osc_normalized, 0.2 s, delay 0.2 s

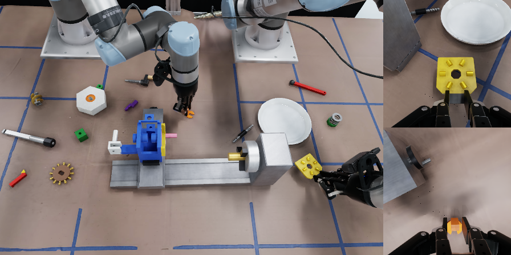R 366 49 25, 4 5 -100, -91 43 -1, 26. L 613 441 53, -49 -29 -82, -50 86 0, 23. Camera 869 17 792, -49 6 -87, 2 100 5

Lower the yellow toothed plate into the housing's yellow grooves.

[-0.011, -0.029, 0.056, -0.007, 0.001, 0.039, 0.23, -0.016, -0.017, 0.067, -0.005, -0.018, -0.019, 0.99]
